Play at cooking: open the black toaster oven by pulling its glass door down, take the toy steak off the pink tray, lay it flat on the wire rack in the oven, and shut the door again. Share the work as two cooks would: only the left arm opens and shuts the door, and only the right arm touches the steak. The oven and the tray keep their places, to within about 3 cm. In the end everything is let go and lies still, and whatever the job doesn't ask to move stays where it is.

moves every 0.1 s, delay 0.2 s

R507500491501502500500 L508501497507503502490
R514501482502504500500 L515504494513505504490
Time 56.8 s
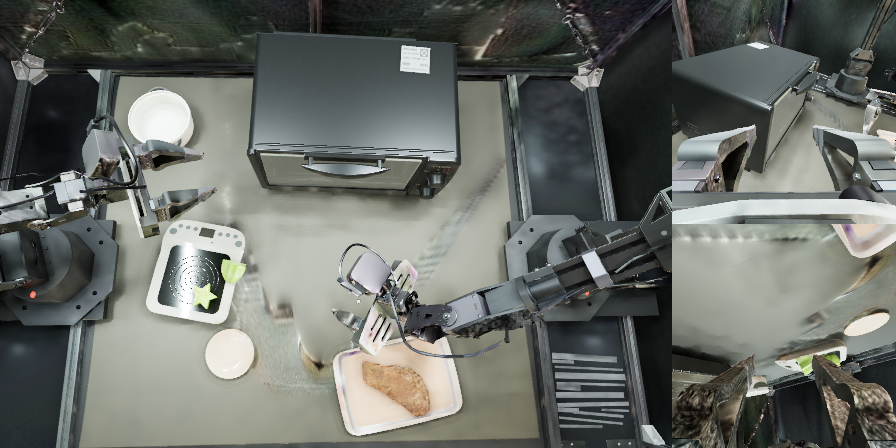C576 R514695265437573524449484415056 L462663309591523534462515591056

R524501466504505500500 L527504490523509506494
R531502456506507500500 L535502489529511507500
R535502451507508499500 L540501492533510506500
R534500451507509500500 L541501494534509505500
R533500451506509500500 L540499498535508504500
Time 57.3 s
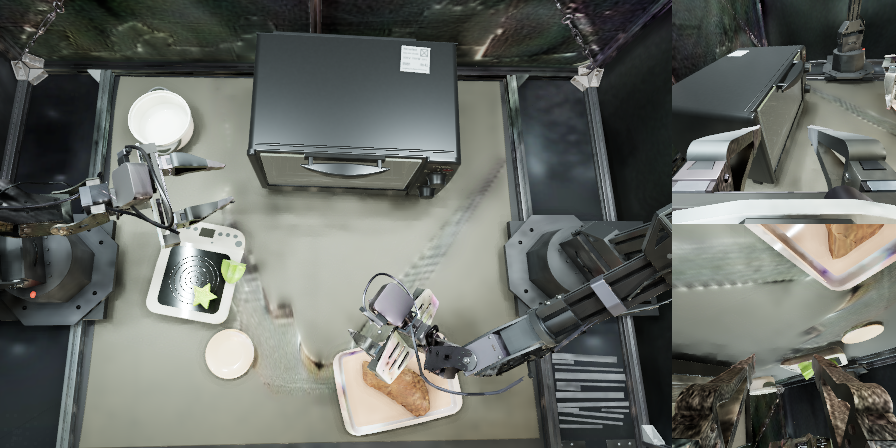C576 R526697252440572535440489420056 L472667305593523529476476594046

R533501451505509500500 L539499501536507503500
R533503451505509501500 L539499504537506503500
R533505451505510501500 L539498504537505503500
R533510452505510500500 L538498504537503502500
R532515452505509500500 L537498503537502502500
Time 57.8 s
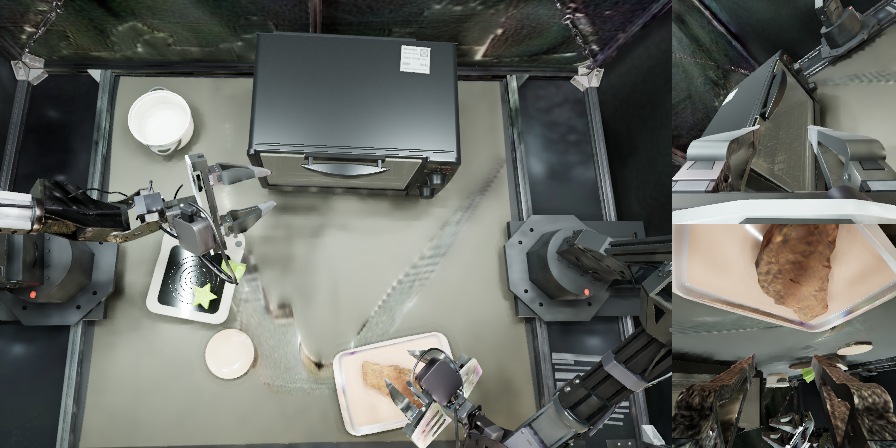C576 R541700232446568549430496429056 L489670305594517530492426567046

R528517459504508500500 L537497502537501502500
R524517464503507501500 L536497501536499502500
R517513473502505501500 L535496502533498501500
R513510479501504501500 L534496502531497500500
R506503487 L531493511519498498500
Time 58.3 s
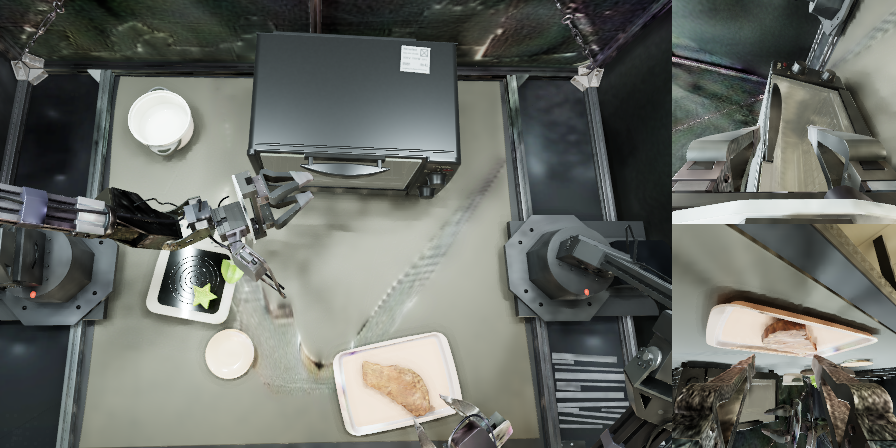C576 R554708216452564560422501437056 L504673306594506534501401514046

R502498492 L529491518507499497500
R499496495 L522490519501499497500
R499496496 L516490518
R499496496 L509489510499499497500
R499496497 L505489505499500497500
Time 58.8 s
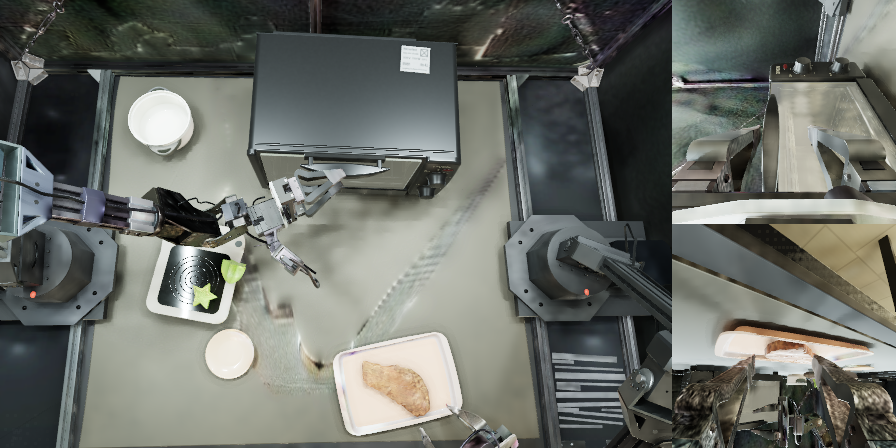C576 R556710214454564562421502439056 L515674312593501536502400497046

R499496497 L502490502499500497500
R499496498 L501490503499499497500
R499497498 L501490504499499497500
R500497499 L501489503499499497500
R500498499 L501490502499499497500
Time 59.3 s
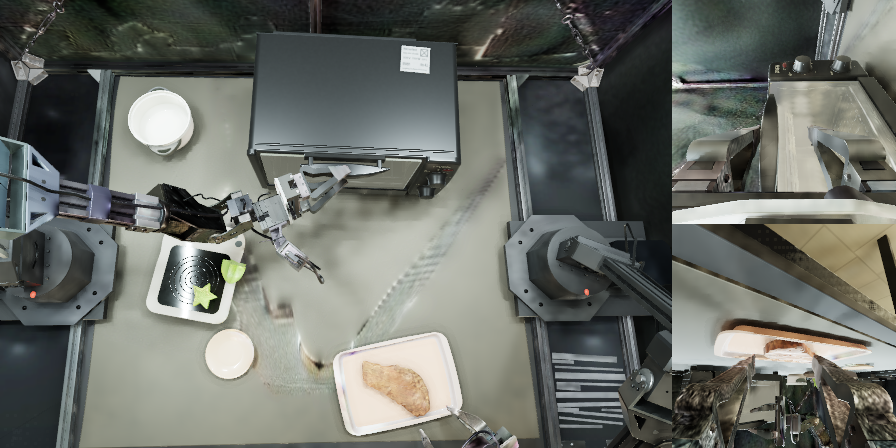C576 R555710213453564561421501439056 L516674312593501535502400497046

L500491502
L500493501
L500494501
L500495500
L500498500
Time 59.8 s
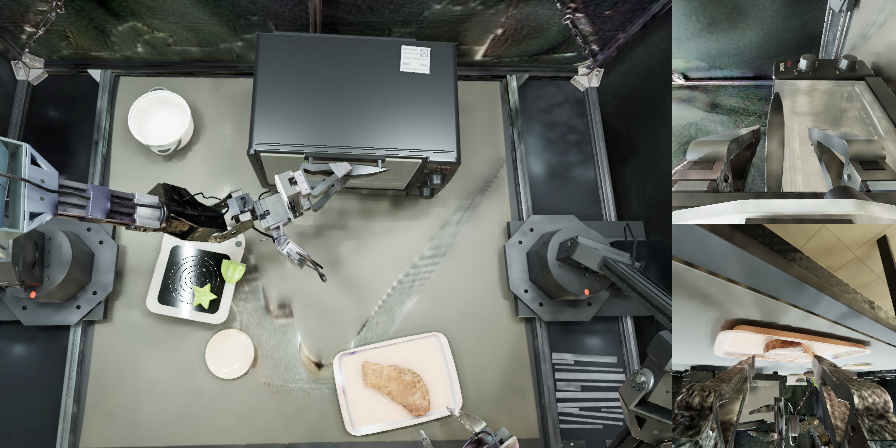C576 R555709213453564561421501439056 L516672312593500536500400498046

hold
hold
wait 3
L498500501500500500484
L496500502500500500484
L496501503500500501471
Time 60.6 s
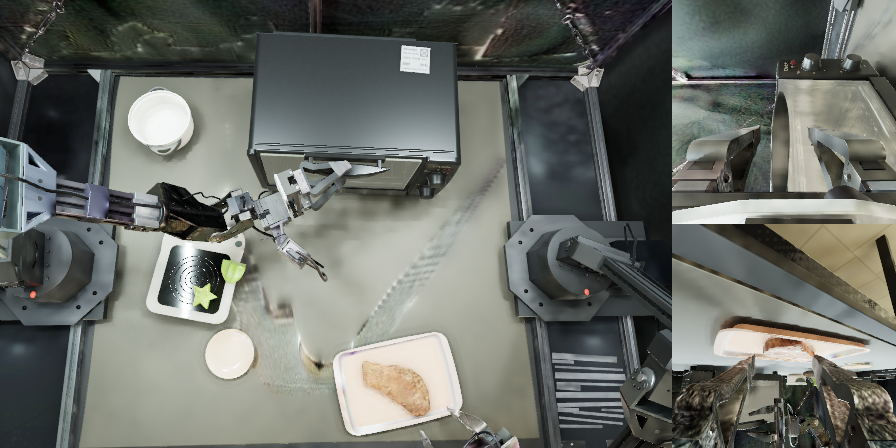C576 R555709213453564561421500439056 L516671313593499537499400498040

L496503502500500501479
L497504500500501502488
L497503500500500501493
L497503501500500501493
L497504501500500501493
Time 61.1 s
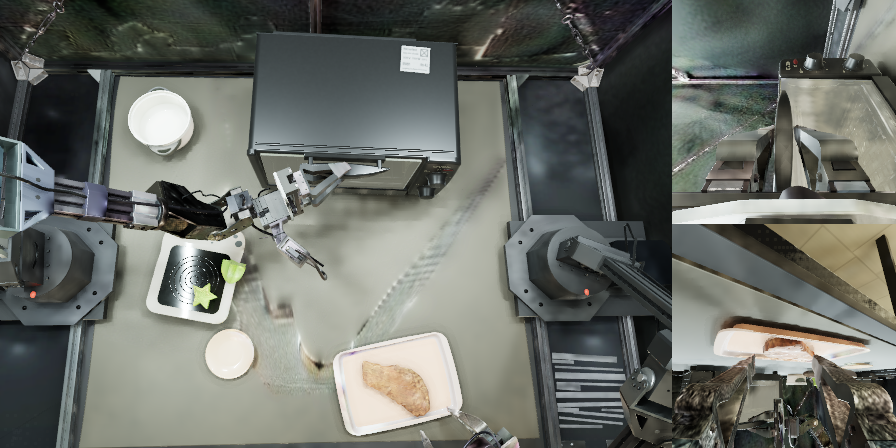C576 R555709213453564561421500439056 L516671313593498536499400498017

L497505493506500501490
L497505484512500500490
L496508476519500500504
L496510472522500500500
L496512472522499499490
L496514472522499499490
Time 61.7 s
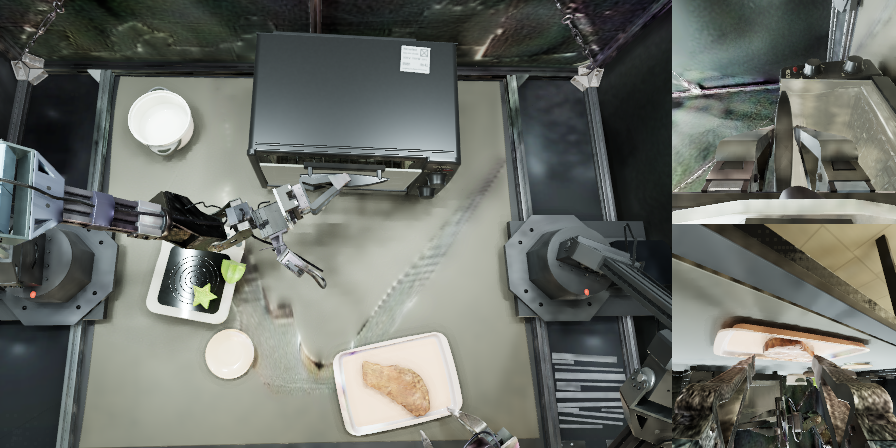C576 R555709213453564561421500439056 L516672307593492535498402481017

L497510482514500500539
L497508491507500501539
L498507497503500502529
L498509496502500502509
L499510496
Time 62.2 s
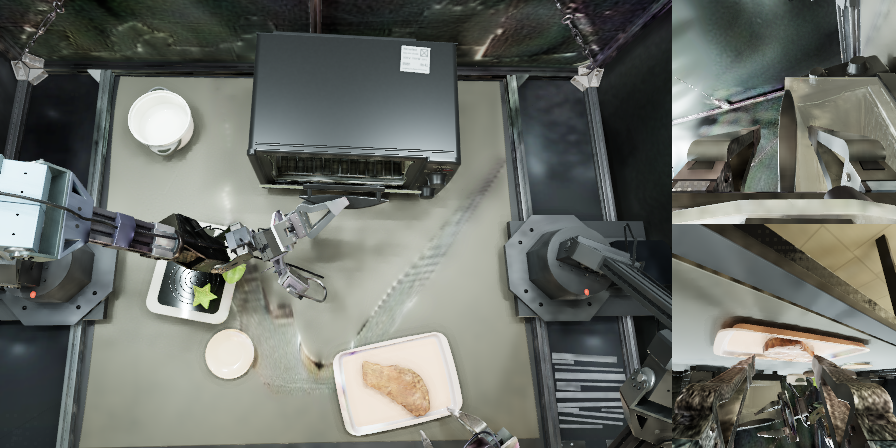C576 R555709213453564561421500439056 L515673300593483534496407464054

L499510496501501503500
L499507496
R500502501 L499503498494499502500
R499504503 L499500500488496502500
R497506505 L499496501480494501500
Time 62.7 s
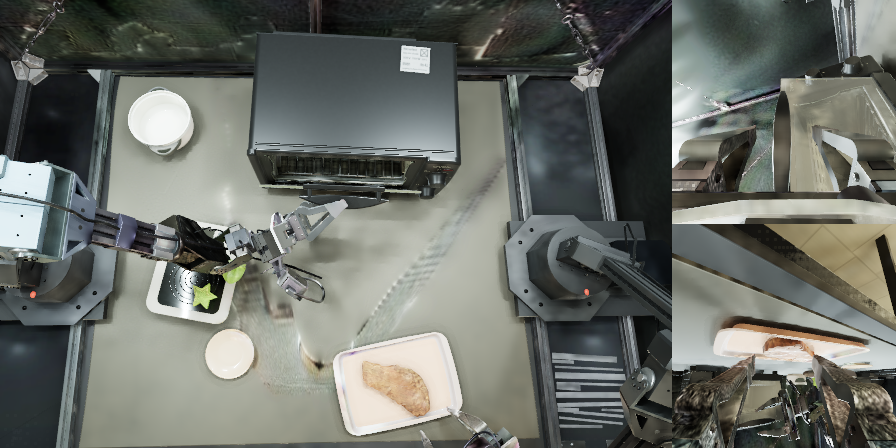C576 R555709213453564561421500439056 L515675300593486534499407464055

R496509508 L499490503476492499500
R495509510 L499487504473491499500
R494508512 L500485505473491498500
R494507513 L501485504472491498500
R494507513 L501486505473490498500
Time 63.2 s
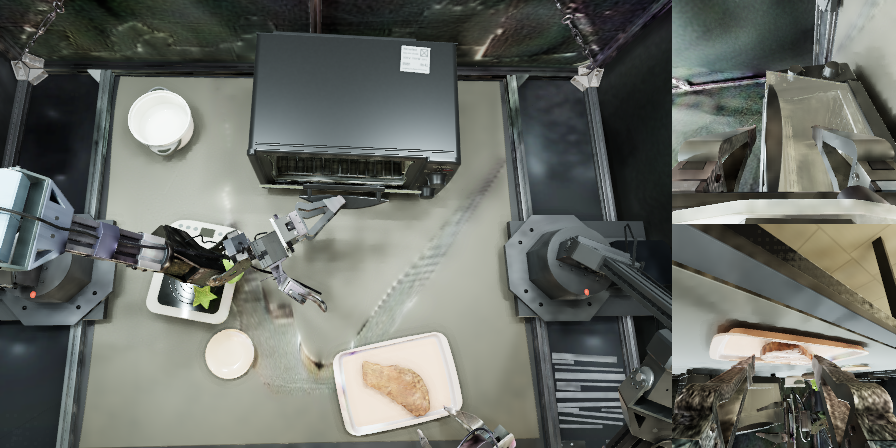C576 R554711214452564560421499438056 L513676301588503547506400496055

R494506512 L502486504473490499500
R494506511 L503487503473490499500
R495506510 L504489503473490500500
R496506510 L504490503474490500500
R497506509 L505494504474490502500
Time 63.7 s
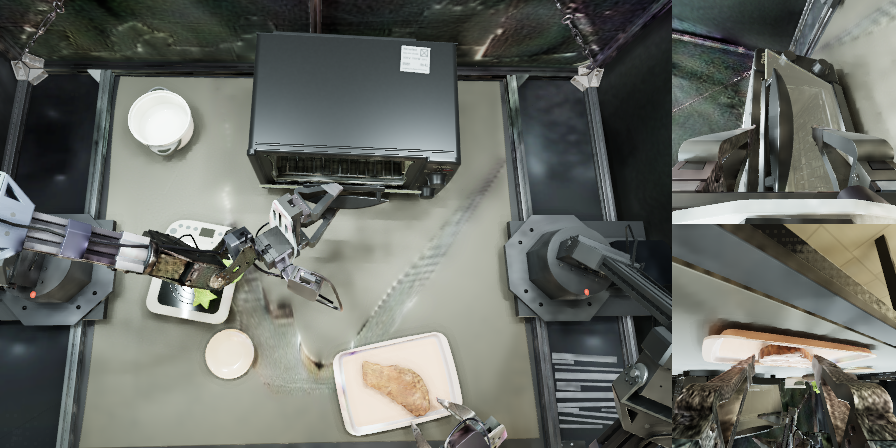C576 R552713217452564560421499438056 L512676303580526555506407535055

R497507509 L506497505475489503500
R497507509 L506500505476487505500
R496507510 L507501504477486505500
R496506511 L508506485483486507500
R496506511 L510513469489486509500
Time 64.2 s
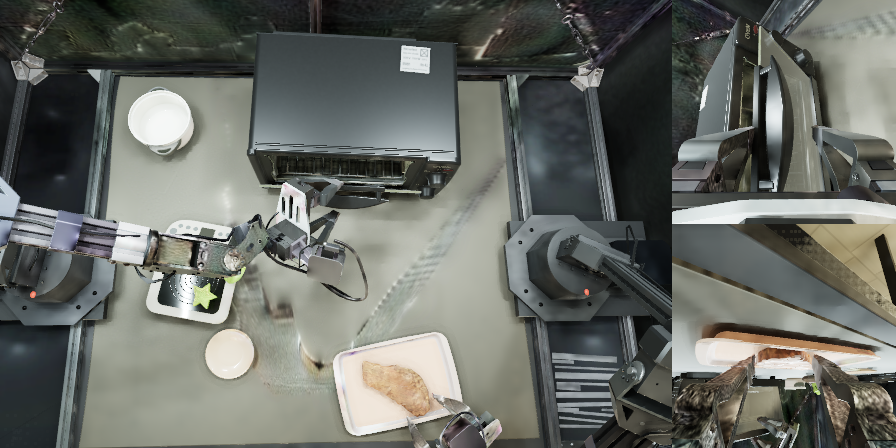C576 R550714218452565560421499438056 L513678304567552554506424565055

R497505510 L510519456491487511500
R497504509 L511526446490490512500
R498504509 L512530447488491512500
R498504508 L513532452487491512500
R499504507 L510533460488494507500
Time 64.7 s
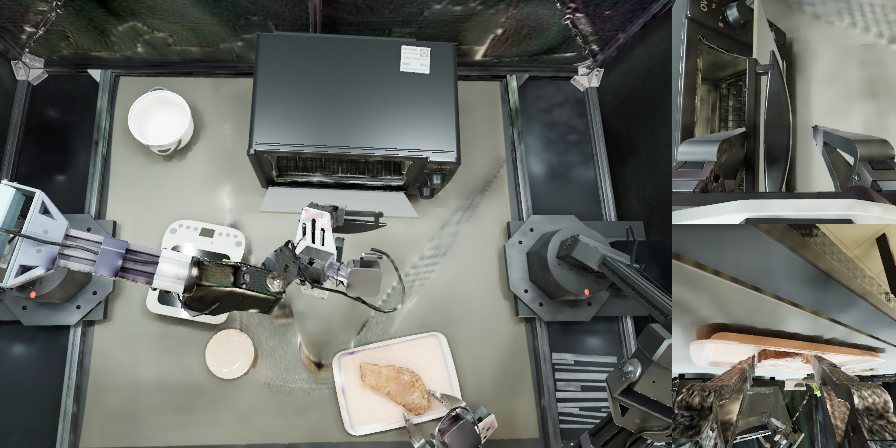C576 R549715220452564560421499438056 L515688291543570557503435576056

R500503506 L507533466488498502500
R500502505 L507525475491501499500
R500503505 L507516483493501497500
R499502505 L506507490496501497500
R500502503 L505501493497501498500
